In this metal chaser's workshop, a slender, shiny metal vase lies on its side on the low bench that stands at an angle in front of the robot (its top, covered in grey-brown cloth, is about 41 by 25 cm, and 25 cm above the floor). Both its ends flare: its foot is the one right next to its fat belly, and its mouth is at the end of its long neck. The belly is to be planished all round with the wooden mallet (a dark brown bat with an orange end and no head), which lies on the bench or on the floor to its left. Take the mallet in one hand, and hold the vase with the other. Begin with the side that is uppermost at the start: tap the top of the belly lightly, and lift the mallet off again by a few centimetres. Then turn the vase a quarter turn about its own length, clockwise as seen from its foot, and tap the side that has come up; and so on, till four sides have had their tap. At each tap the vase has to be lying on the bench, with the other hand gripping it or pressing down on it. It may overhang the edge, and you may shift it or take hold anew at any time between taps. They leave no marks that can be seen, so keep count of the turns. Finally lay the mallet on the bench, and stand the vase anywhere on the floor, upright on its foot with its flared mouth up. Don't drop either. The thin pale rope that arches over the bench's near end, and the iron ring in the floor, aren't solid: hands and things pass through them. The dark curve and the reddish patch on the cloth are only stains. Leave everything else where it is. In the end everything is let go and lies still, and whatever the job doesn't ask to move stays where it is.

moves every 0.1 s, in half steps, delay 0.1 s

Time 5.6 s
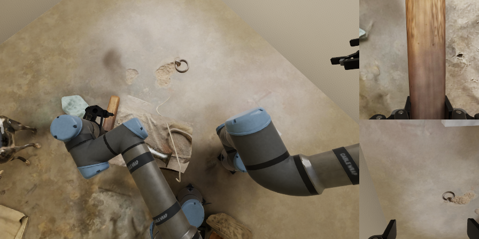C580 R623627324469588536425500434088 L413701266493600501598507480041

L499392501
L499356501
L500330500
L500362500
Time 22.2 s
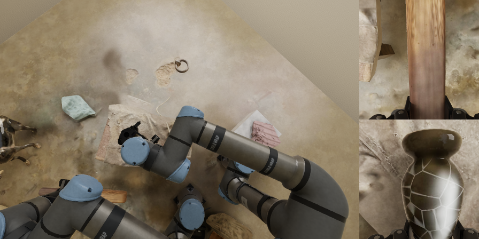C580 R463699250493600501570504572051 L401676208500600500491500400041

R466494537496570502490
R465494538496570502490
R465494538496572502490
R465494538496572502490
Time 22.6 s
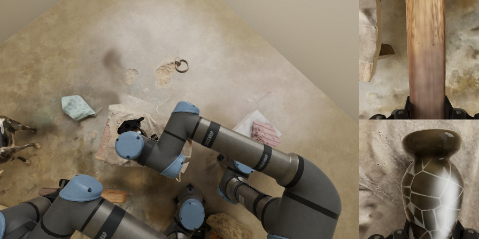C580 R459698254494600501587505548051 L401676208500600500491500400041

R465494538496572502490
R465492538496572502490
R466492537496570502490
R466492537496570502490
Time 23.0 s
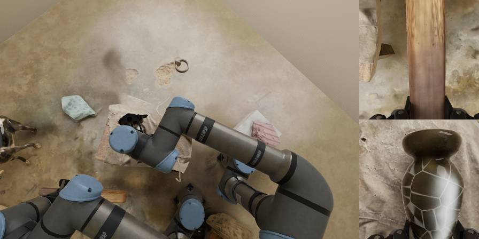C580 R455698258494600501598506520051 L401676208500600500491500400041

R466494537496570502490
R466494537496570502490
R473496529496554502490
R474496528496552502490
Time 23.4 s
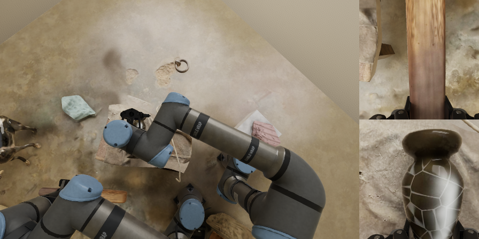C580 R451697262493600501599507491051 L401676208500600500491500400041

R477496528496550502490
R478496523496544502490
R478494523496544502490
R478494523497544500490
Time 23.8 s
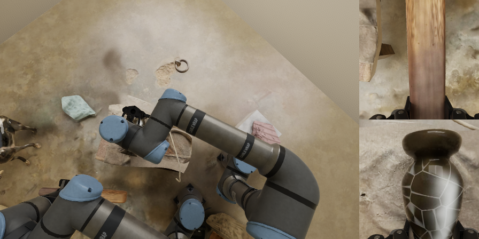C580 R448697265493600501595507471051 L401676208500600500491500400041

R480494522497544500490
R484496520497536500490
R485496519497532500490
R486496517499530501490
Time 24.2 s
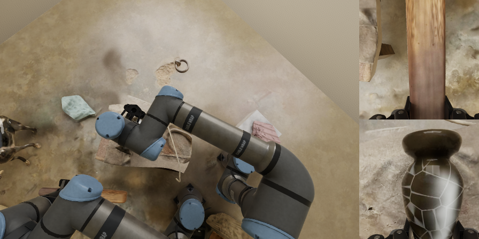C580 R446697267493600501589506455051 L401676208500600500491500400041

R486496517499530501490
R485496516499530501490
R485496516499528501490
R488496513496560502490
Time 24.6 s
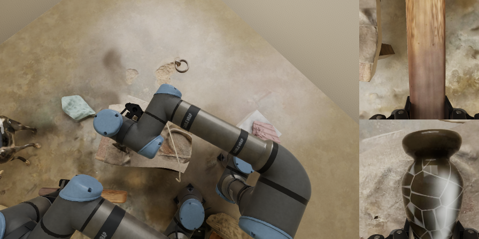C580 R444697269493600501583506444051 L401676208500600500491500400041

R493496510493594502490
R496496507492626500490
R497496506490648502490
R499498504489658500490
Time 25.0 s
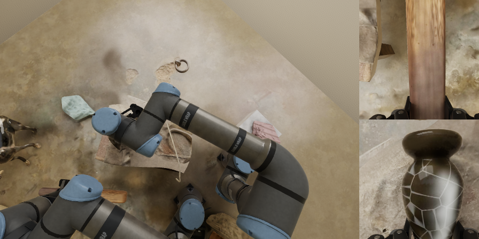C580 R443697270493600501560505420051 L401676208500600500491500400041

R499498504490664502490
R500498503489666503490
R500498503489668503490
R499496501489668503490
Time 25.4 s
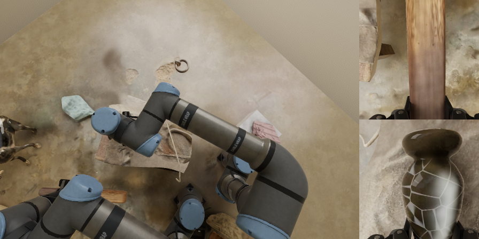C580 R443697270493600501496501400051 L401676208500600500491500400041

R499496501487668502490
R500496503487668502490
R500496503487668502490
R500496503487668502490
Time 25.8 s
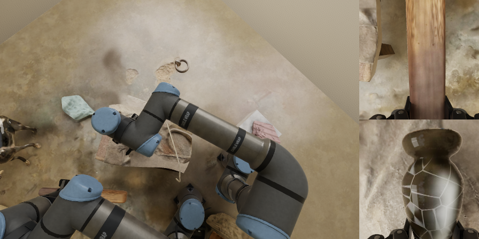C580 R443697270493600501432496427051 L401676208500600500491500400041

R499496501489668500490
R499500501492634500490
R497502503493600502490
R497506503496566502490
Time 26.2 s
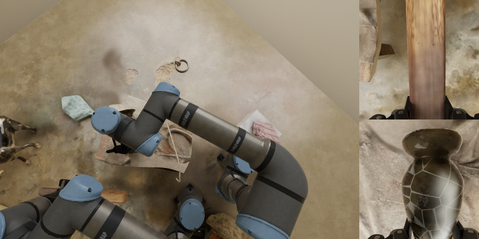C580 R443697270493600501401494484051 L401676208500600500491500400041

R497508503497544500490
R499508501499532501490
R499508501499524501490
R499508501499520501490
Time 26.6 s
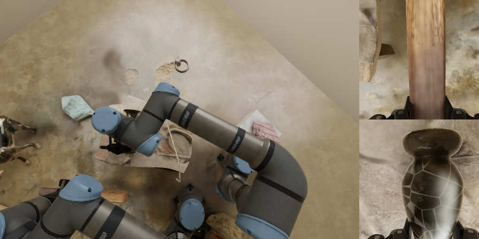C580 R443698270493600501400493507051 L401676208500600500491500400041

R499506501499518501490
R499506501499516501490
R499506501500516500490
R499506501500516500490
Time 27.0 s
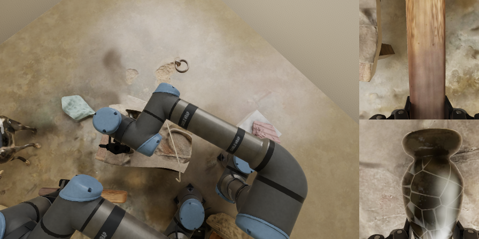C580 R443699270493600501401493515051 L401676208500600500491500400041

R499506501500518500490
R499506501500514500490
R499506501499510501490
R499506501
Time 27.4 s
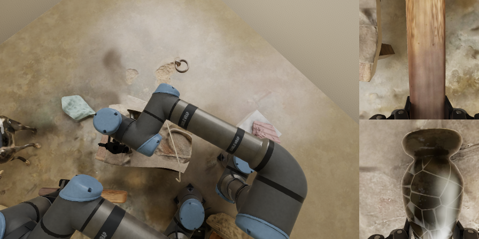C580 R443700270493600501403493521051 L401676208500600500491500400041

R499504501
hold
hold
R499500501500500500537
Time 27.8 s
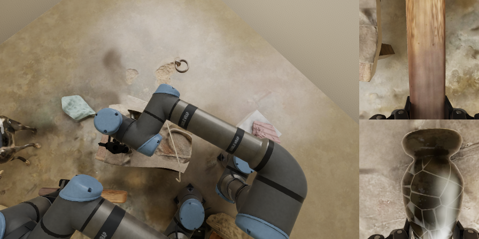C580 R443701270493600501403493523051 L401676208500600500491500400041

R499498501500500500537
R499498501500500500537
R500498500500500500537
R500498500500500500537
